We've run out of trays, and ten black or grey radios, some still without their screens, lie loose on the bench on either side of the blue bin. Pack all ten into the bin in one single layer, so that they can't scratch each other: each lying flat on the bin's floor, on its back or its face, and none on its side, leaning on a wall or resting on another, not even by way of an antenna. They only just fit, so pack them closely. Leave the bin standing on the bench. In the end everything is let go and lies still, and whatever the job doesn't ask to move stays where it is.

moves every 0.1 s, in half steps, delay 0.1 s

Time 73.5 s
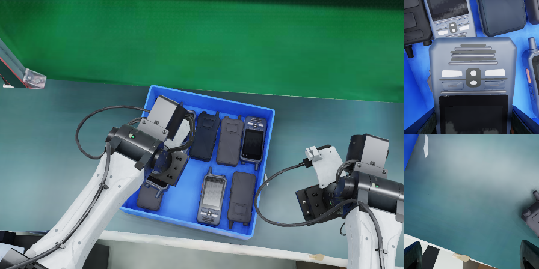C571 R573708287492599513589501545079 L490716303510598517593497463054

R690552493519386511500 L530540491504454504490
R650560491517398511500 L498518504506466506490
R604558491514410509500 L491502514508476506490
R538542500512430505500 L489494515508484506490
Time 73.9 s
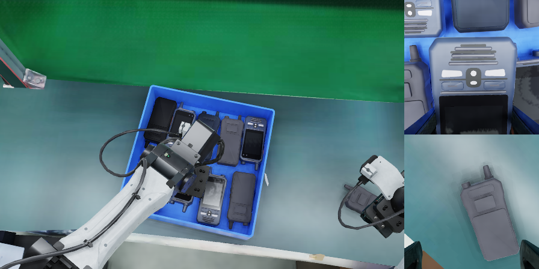C571 R598717285482598509564505577079 L493721302506598517597498476054

R496530508510450502500 L491494514508490504490
R484518509508470502500 L493492514508492504490
R482516501504484506500 L491492512508494504490
R480516497500490508500 L491492512506494504490
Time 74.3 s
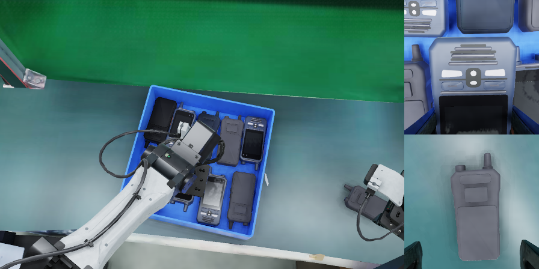C571 R599718286483598509553501585079 L493721302506598518597498478054

R482514497500492508500 L490492510506494504490
R482514497500494508500 L491490512506494504490
R482514497500494508500 L491490512506494504490
R482514497500494508500 L491490512506494504490
